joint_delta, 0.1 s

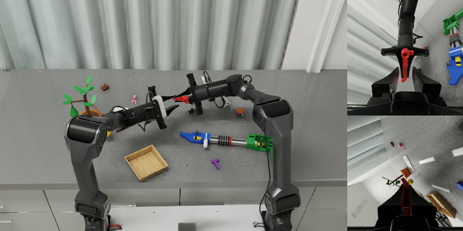R joints 15 114 -85 78 60 15, 397 14 126, 12 92 -37, -54 -26 -80, 10. L joints -19 91 -45 55 -51 16, 354 42 145, 57 -82 -11, -54 -26 -80, 29. Camera -653 64 1065, 71 -2 -70, -2 -100 0

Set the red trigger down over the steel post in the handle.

R500502496495500502490 L482519475489512503501
